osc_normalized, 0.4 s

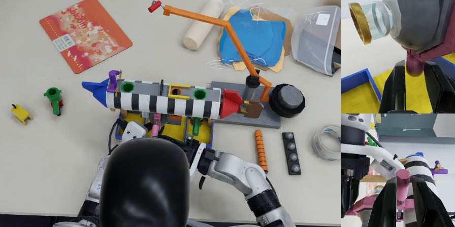R 257 13 150, 37 93 1, -1 -1 100, 14. L 343 14 61, 78 -61 -11, -62 -79 -2, 18. Camera -101 -28 893, 50 1 -87, 3 -100 0

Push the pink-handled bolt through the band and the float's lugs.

[0.026, -0.002, -0.002, 0.000, 0.000, 0.000, 0.82, 0.000, 0.000, -0.003, 0.000, 0.000, 0.000, 0.63]
